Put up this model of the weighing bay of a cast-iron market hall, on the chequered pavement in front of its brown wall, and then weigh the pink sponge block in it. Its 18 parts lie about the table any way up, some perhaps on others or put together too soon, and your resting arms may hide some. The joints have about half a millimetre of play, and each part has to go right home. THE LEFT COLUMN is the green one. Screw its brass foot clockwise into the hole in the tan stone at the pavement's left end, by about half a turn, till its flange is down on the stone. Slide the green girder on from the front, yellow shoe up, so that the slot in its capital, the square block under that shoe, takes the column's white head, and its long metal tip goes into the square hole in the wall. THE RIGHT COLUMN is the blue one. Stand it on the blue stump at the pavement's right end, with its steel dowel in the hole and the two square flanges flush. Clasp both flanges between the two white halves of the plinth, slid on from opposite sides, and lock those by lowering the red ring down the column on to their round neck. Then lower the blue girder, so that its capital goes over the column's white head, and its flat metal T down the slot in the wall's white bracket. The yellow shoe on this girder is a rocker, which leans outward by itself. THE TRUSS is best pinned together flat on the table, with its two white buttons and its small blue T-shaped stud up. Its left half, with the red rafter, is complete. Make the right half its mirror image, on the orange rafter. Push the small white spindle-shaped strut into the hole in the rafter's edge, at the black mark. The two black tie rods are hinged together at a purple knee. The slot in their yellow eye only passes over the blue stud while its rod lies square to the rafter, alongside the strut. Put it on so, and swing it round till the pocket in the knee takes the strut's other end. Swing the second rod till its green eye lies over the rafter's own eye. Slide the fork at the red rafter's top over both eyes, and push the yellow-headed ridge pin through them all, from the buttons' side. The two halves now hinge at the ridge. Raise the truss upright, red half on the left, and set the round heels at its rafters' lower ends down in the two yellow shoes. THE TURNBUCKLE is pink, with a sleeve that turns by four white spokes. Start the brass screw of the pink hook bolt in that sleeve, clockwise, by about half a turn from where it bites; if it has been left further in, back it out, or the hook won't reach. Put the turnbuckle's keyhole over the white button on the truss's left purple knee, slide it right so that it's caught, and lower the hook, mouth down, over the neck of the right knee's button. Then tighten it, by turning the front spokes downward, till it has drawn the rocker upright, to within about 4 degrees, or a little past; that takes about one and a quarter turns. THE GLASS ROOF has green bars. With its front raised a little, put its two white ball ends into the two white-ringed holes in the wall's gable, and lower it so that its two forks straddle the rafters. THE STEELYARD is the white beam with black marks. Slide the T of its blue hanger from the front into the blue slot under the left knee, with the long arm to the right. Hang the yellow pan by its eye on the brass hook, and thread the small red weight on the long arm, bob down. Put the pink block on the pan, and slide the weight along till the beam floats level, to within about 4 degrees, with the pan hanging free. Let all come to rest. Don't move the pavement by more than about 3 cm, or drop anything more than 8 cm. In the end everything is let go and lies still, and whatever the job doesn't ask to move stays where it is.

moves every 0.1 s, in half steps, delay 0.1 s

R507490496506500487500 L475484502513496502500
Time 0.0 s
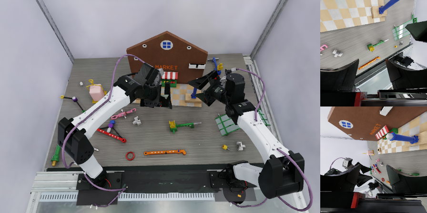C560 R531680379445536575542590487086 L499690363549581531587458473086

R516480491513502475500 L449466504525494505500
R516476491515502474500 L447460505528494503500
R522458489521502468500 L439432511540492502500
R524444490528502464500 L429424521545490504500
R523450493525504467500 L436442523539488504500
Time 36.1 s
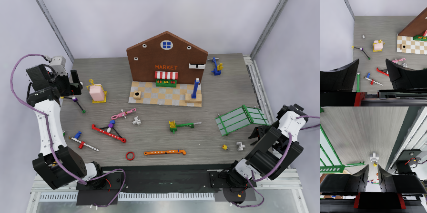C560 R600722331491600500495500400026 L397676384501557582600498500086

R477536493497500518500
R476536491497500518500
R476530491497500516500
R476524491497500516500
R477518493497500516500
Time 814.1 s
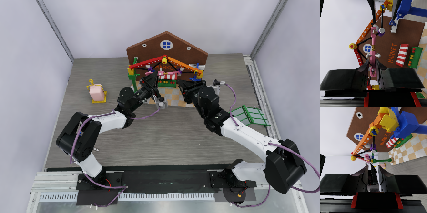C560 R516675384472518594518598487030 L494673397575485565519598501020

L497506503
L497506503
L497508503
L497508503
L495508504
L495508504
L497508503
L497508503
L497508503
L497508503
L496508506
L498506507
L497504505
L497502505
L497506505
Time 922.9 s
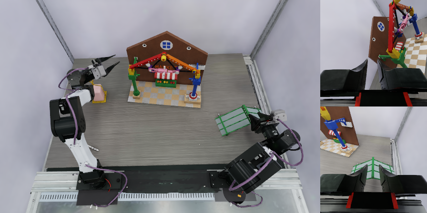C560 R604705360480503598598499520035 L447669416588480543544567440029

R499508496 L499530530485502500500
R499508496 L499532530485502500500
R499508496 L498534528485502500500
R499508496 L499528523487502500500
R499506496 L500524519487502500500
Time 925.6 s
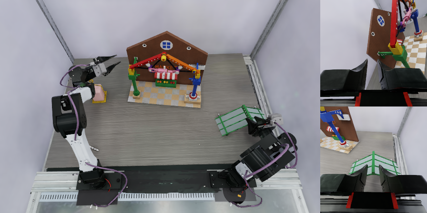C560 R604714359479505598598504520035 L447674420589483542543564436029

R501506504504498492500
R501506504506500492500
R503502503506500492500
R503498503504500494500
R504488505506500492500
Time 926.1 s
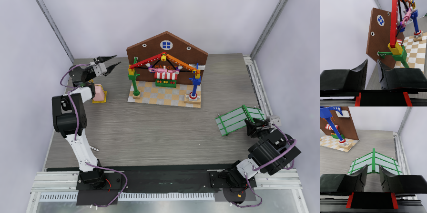C560 R603717359479505598598504521035 L447674420589484542543563435029

R503490503504500494500
R503490503504500494500
R503492503
R501492504
R501494504
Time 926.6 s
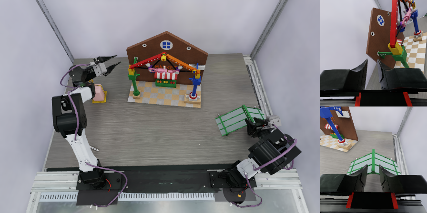C560 R604716359479504598598501521035 L447674420589484542543563435029

R501494504
R501494504
R501496504
R501496504
R501494504
R501496502
R501496502
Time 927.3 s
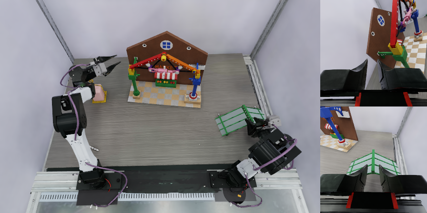C560 R604716359479504598598501521035 L447674420589483543543563435029

R501496502
R501496504
R501496504
R501496504
R501496504
R501496504
R501496502
R501496502
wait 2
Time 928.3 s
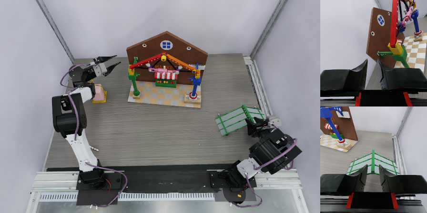C560 R604716359479504598598500521035 L447674420589483543543563435029

hold
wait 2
R501498502500500500464
R501498502500500500464
R501498502500498500477
R501498502500498500491
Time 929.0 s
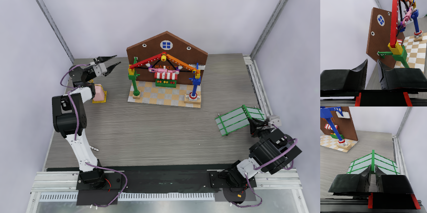C560 R604716359479504598598500521009 L447674420589483543543563435029

R501498502500500500491
R501498502500500500491
R499468503
R496438501
R494412502
R497400505
R490408507496500508491
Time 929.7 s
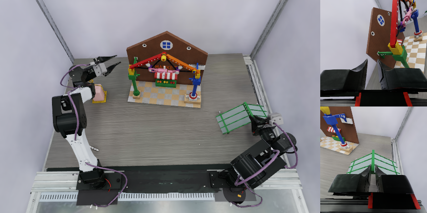C560 R603706359479502598598495521009 L447674420589483543543563435029

R481416506492500513491
R457418503492504515491
R440414504494508513491
R430426504493512511491
R432440503491516511491
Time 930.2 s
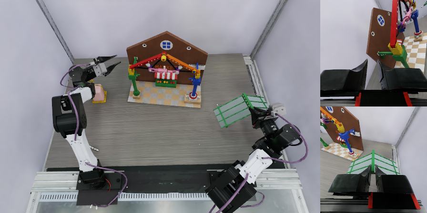C560 R593688359476501597597495524009 L447674420589483543543563435029

R444456503489522512491
R453460503490526509491
R455456504494528506491
R459444503499530503491
R461432504502534499491
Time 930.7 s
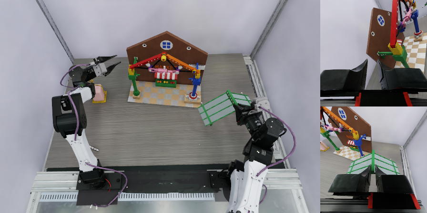C560 R574682359474505597597502525009 L447674420589483543543563435029

R468424504506536498491
R474416504510540499491
R482412508513542500491
R483408512513544502491
R483404512514544504491
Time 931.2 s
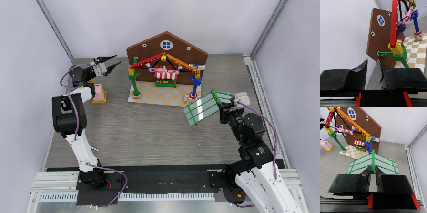C560 R556677358476511596597500524009 L447674420589483543543563435029

R470390510517544507491
R454378508518544511491
R452376507519542515491
R457378510521540519491
R469388508519538521491
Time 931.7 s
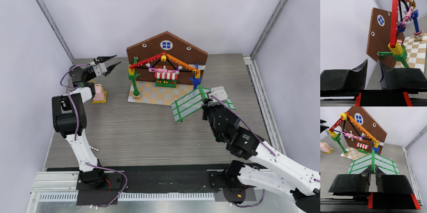C560 R539668359485513598598492516009 L447674420589483543543563435029

R473392507517536522491
R461394504516532522491
R453402503513528521491
R448410502510526518491
R450414501510524518491
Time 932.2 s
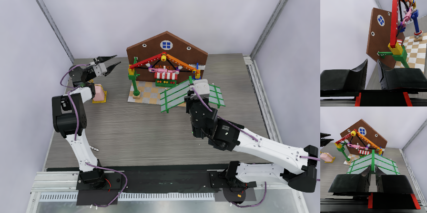C560 R526656360497508600600493504009 L447674420589483543543563435029

R452416501509522514491
R451422499506522513491
R449426499505522509491
R453432498502520508491
R456440512499518504491
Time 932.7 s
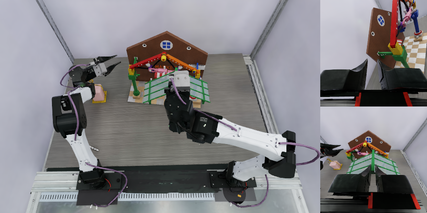C560 R510645361503506600600498497009 L447674420589483543543563435029

R460444526497518503491
R480456521499516503491
R491470530496512501491
R503478543495512497491
R503470560494512500491
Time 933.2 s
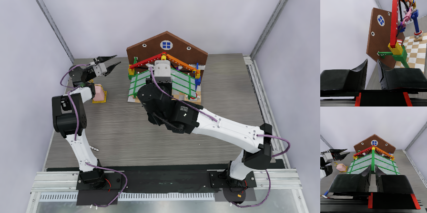C560 R498639365507508599600500493009 L447674420589483543543563435029

R499472568492508502491
R504482564492504501491
R509486562492500501491
R517488560494500500491
R519484559494500502491
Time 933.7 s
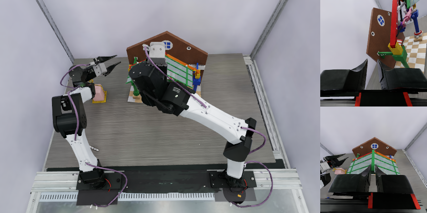C560 R496637378511513599599499489009 L447674420589483543543563435029

R518482557
R518480555496500501491
R518484551
R518484549
R520486544
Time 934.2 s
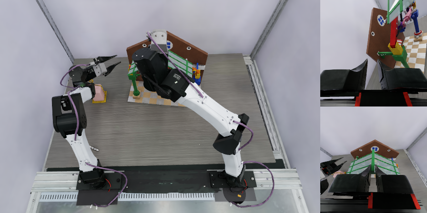C560 R497638389511517598599500489009 L447674420589483543543563435029

R518484543
R517482541
R517478539506500504491
R515476533506500506491
R514470531509502508491
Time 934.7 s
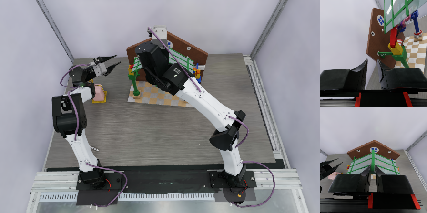C560 R498642396511520597599497489009 L447674420589483543543563435029

R513470527511502507491
R510470526511502507491
R513468521511502507491
R513474521508502506491
R511480522508502506491
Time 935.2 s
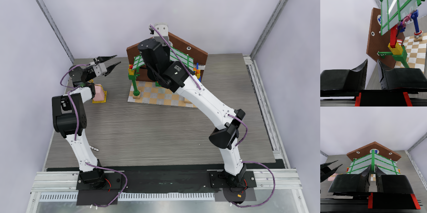C560 R499642400510520597599498490009 L447674420589483543543563435029

R511482520508502504491
R509484522508504504491
R511484522508504504491
R511480522508504504491
R512476517508502506491
